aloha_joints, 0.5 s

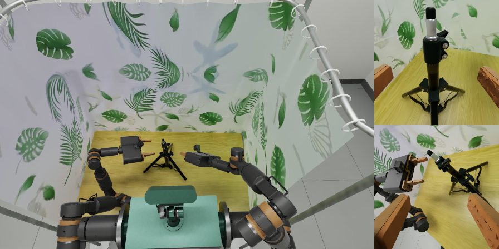R joints 86 116 -63 -120 127 -37 107, 322 -51 368, 52 71 -48, 29 -68 -68, 48. L joints -111 -106 103 -139 -51 103 21, 406 135 290, 25 -93 -26, -97 -26 -1, 72. Camera -158 -48 1303, 57 -1 -82, -2 -100 0
[-1.933, -1.843, 1.794, -2.430, -0.895, 1.801, 0.359, 1.00, 1.507, 2.032, -1.091, -2.092, 2.209, -0.645, 1.874, 0.66]

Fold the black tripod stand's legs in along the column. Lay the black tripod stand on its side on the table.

[-1.934, -1.839, 1.789, -2.430, -0.896, 1.803, 0.355, 1.00, 0.861, 2.208, -1.394, -2.048, 2.405, -1.083, 1.122, 0.64]
